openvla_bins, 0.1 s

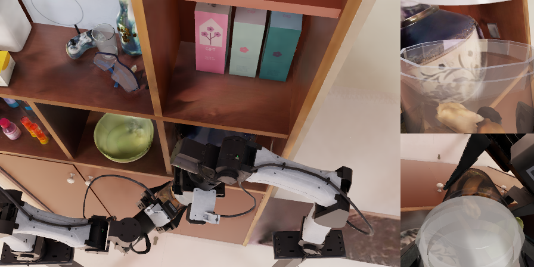R -24 136 991, -37 38 85, -93 -13 -35, 76. L -67 166 1071, 70 -55 46, 63 78 -1, 76. Camera 1215, 0 -45 -89

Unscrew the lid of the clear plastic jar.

128 128 128 128 128 129 93 128 128 128 128 128 128 91
